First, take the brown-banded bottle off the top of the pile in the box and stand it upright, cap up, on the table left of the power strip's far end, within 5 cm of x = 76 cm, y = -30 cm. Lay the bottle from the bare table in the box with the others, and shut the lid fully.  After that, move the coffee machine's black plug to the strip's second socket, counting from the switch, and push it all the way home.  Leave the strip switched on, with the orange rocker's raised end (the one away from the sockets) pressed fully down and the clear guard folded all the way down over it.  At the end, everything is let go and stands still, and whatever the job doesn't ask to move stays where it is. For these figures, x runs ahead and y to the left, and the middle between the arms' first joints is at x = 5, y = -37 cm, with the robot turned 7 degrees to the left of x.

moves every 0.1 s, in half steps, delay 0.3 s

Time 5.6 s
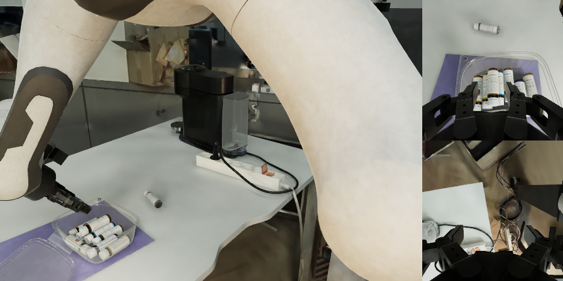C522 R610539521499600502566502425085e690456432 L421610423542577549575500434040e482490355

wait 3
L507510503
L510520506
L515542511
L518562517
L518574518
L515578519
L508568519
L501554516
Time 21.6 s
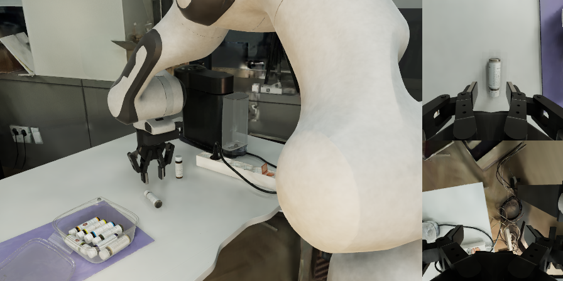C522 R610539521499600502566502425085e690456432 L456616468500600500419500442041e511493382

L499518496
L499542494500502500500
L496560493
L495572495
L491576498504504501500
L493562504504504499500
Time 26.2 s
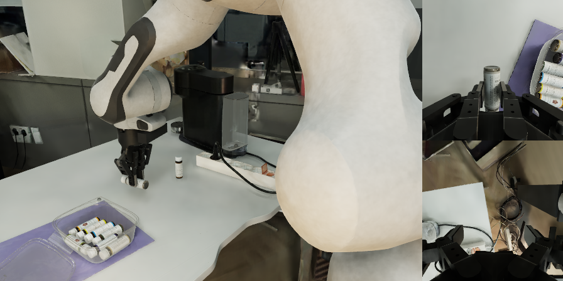C522 R610539521499600502566502425085e690456432 L447611455500600500459500409021e511486378

L470476457500444502490
L471478459500444502490
L473478461500444502490
L475478460500444502490
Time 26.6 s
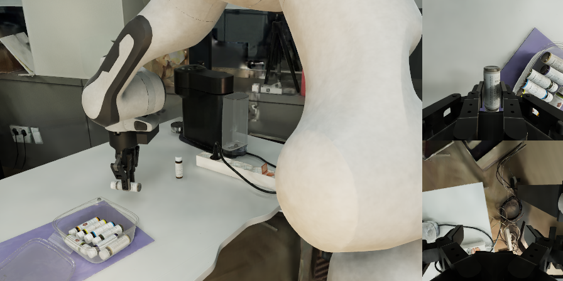C522 R610539521499600502566502425085e690456432 L442611449499600500486499401021e511485376

L475478462500444502490
L475478462500446502490
L476478464500446502490
L476478464500446500490
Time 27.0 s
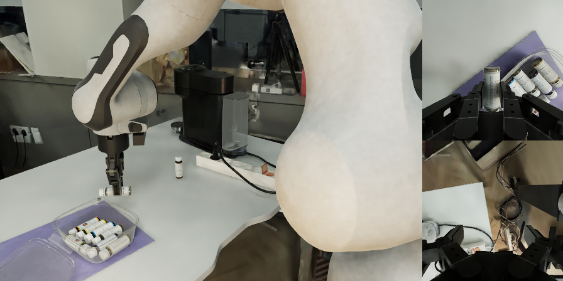C522 R610539521499600502566502425085e690456432 L437611443499600499515500401021e510484376

L476478464500444500490
L476478464500444500490
L478486464498444500490
L478494464498446500490
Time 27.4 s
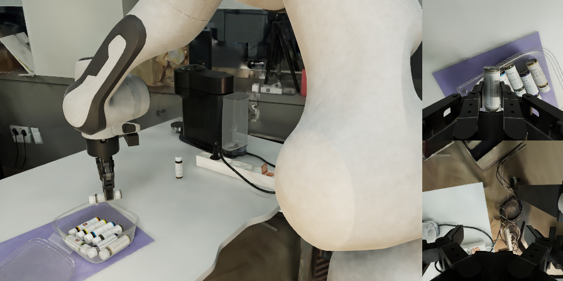C522 R610539521499600502566502425085e690456432 L432611437499600499542500409021e510483375

L486510472498458500490
L490522484498470500490
L492530493498478500490e487516507
L490532500498484502490e485520507
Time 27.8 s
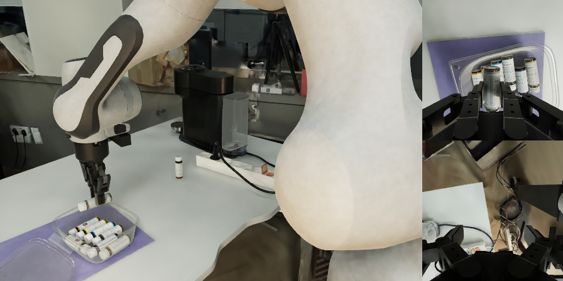C522 R610539521499600502566502425085e690456432 L427611430499600499566500424021e510483375

L488530503498488502490
L489526506500492500490
L490524508
L490522510
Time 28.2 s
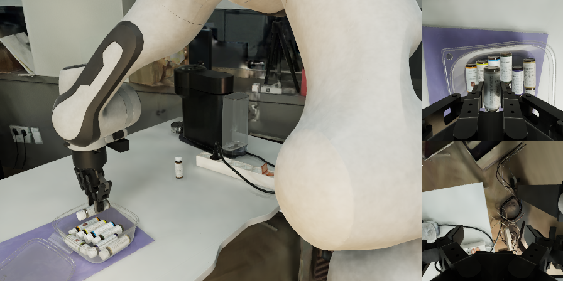C522 R610539521499600502566502425085e690456432 L427614427499600499574500432021e509484375

L489522515
L489520515
L489514517
L489508517
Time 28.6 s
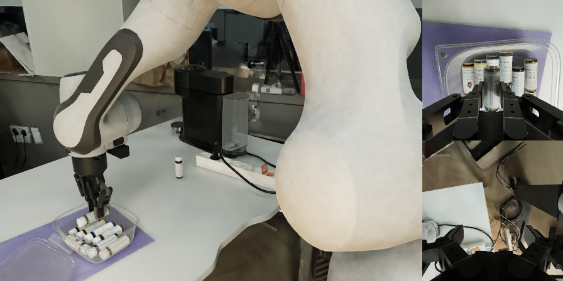C522 R610539521499600502566502425085e690456432 L427618426499600498575500434021e508486376

L488504519
L488502519
L487502517
L490504510
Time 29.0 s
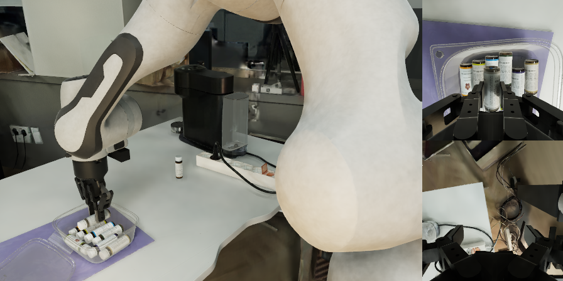C522 R610539521499600502566502425085e690456432 L427619426499600498575500434021e508487376

L495504503
hold
hold
L503498497
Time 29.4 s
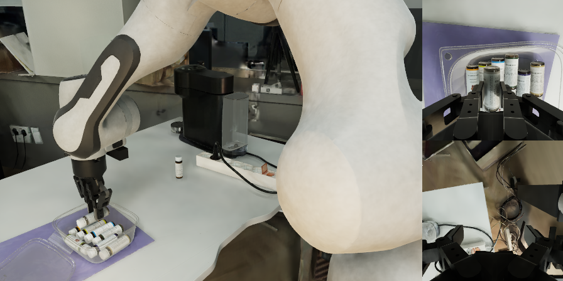C522 R610539521499600502566502425085e690456432 L426619429498600500576501435021e507488376

L503496497
L502496498
L502496498
L501496496
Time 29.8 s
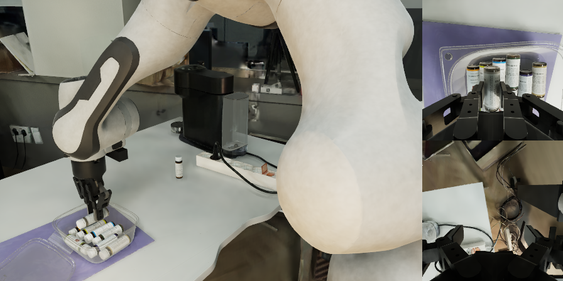C522 R610539521499600502566502425085e690456432 L426620429499600499576500435021e506489377

L501496496
L499496496
L501496496
L500504500497500503490
L500514502495500505490
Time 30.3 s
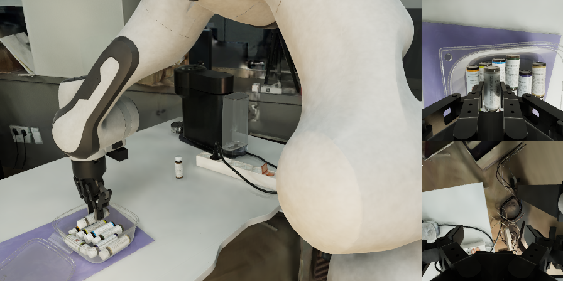C522 R610539521499600502566502425085e690456432 L426620429499600499576500435021e506489377

L501524504495500505490
L501532506493500506490
L499534506495500505490
L497534507497502507490
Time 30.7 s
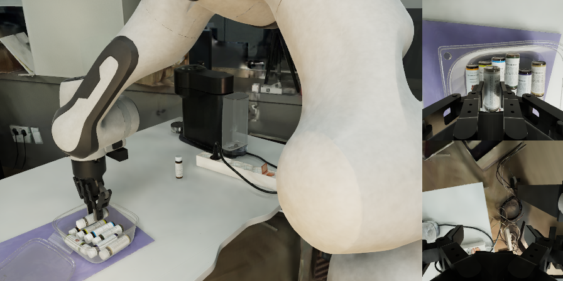C522 R610539521499600502566502425085e690456432 L426620428498600498576500435021e506489377

L493524508499502506490
L492516508499502506490
L492510508501500506515
L494508510501500506515
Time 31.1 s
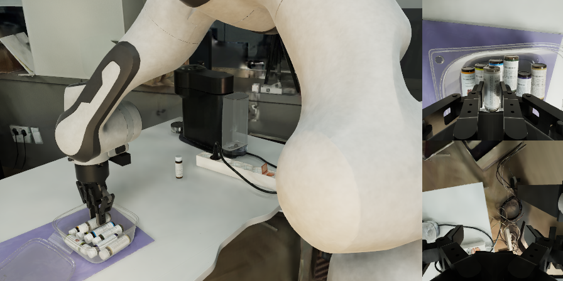C522 R610539521499600502566502425085e690456432 L427624428498600495576498435021e507491378

L493508508501500506515
L493508508501502506508
L495508505
L497508503
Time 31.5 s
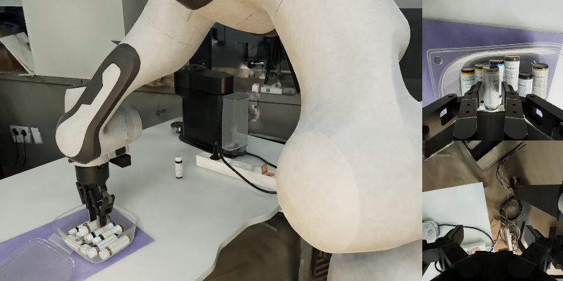C522 R610539521499600502566502425085e690456432 L427624428498600495576499435032e506491379

L498506500
hold
hold
hold
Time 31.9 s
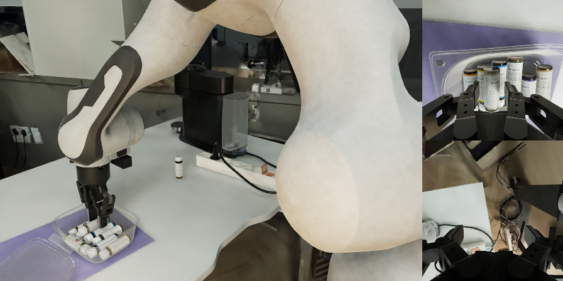C522 R610539521499600502566502425085e690456432 L426625429496600496575500434036e507492379

hold
L502486502
L504472501
L505448497503492495500
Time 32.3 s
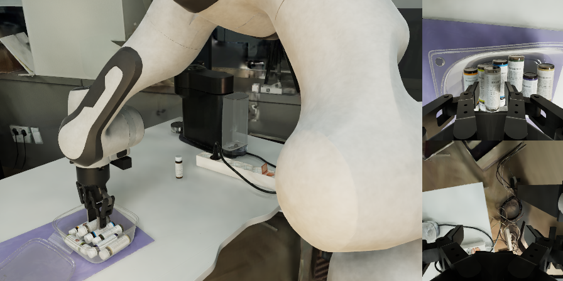C522 R610539521499600502566502425085e690456432 L426625429495600495575501434036e507492379

L511426494507486492500
L519428484513474485500
L527438476520464479500
L535454466525458476500
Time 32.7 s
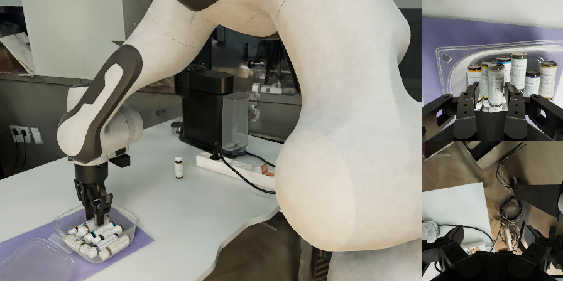C522 R610539521499600502566502425085e690456432 L424623429494600495576502435036e507492379

L538466457527456474500
L540470456527454474500
L543470462529454473500
L542466468529454473505
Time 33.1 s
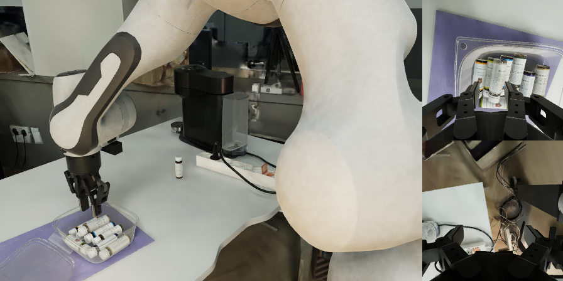C522 R610539521499600502566502425085e690456432 L423616428499600503586503449036e507487376

L543464472529454475505
L541462474530454477505
L541460474530454477500
L541460472530456479500
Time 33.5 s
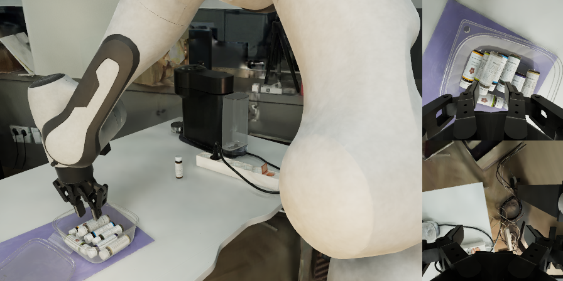C522 R610539521499600502566502425085e690456432 L424615422507599516596498471039e504483371

L539460471530456479500
L538460469530456479500
L536462469531456481500
L536462468531458481500
